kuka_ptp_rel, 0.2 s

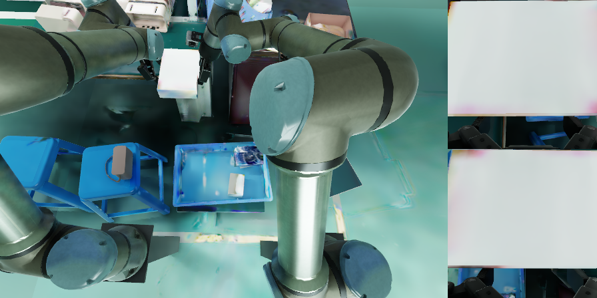R joints 106 -49 78 -123 -71 106, 646 115 846, -2 34 -94, 100 4 -1, 88. L joints 83 -60 96 -130 -110 -99, 642 271 849, 1 -34 -94, -100 -3 0, 88. Camera 53 14 1522, 38 -1 -92, 4 -100 2

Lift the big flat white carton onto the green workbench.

R: PTP_REL {A1 -0.20, A2 1.40, A3 -2.46, A4 1.16, A5 -0.01, A6 -0.21}
L: PTP_REL {A1 0.10, A2 1.23, A3 -2.08, A4 0.87, A5 0.03, A6 0.08}
